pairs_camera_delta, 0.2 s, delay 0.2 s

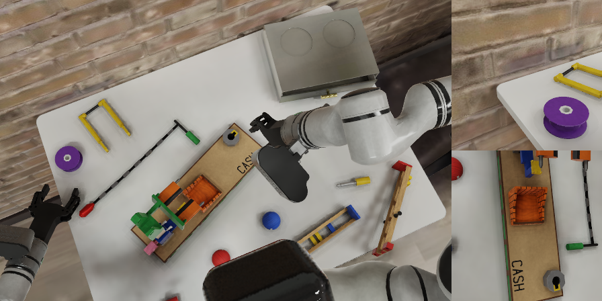R 72 -27 834, -31 3 95, -64 -74 -18, 39. L -377 97 979, 11 -69 71, 99 13 -2, 61. Camera 990, 0 -27 -96

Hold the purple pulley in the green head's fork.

R: position x=+0 y=+0 z=+0 grip=+1 | L: position x=+1 y=-19 z=-3 rotation rx=+0.2 ry=+0.1 rz=-0.2 grip=+1
